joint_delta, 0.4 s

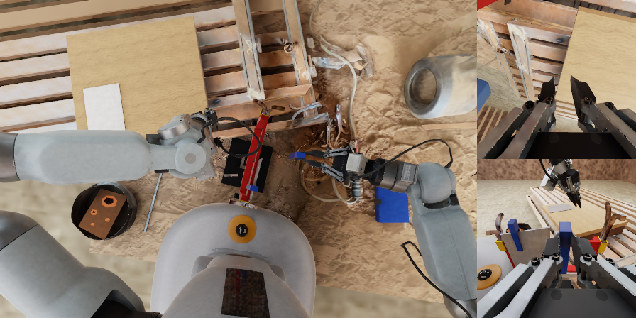R joints -65 30 22 107 45 1 -65, 347 -115 510, 10 97 -21, 99 -10 1, 14. L joints 128 44 -85 -128 21 25 63, 442 155 453, 50 4 -87, -39 90 -18, 19. Camera 258 37 1233, 8 1 -100, 13 -99 0

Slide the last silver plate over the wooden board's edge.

R500500500500500500500486 L503385521515488484464496
